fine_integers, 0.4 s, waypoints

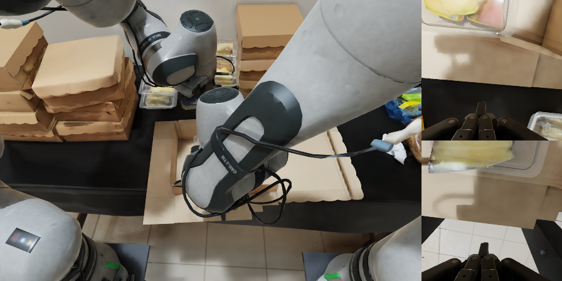R 144 -4 67, -24 -3 -97, 20 -98 -2, 0. L 514 72 88, 25 4 -97, -17 98 -1, 0. Camera -101 -5 724, 59 5 -81, 5 -100 -3
14401,-399,6651,30932,3202,-3785,30,51389,7175,8795,-2536,28800,203,0

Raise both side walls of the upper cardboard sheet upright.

12964,1915,2285,31022,1206,-4162,37,53478,5418,4312,-1172,28830,122,1
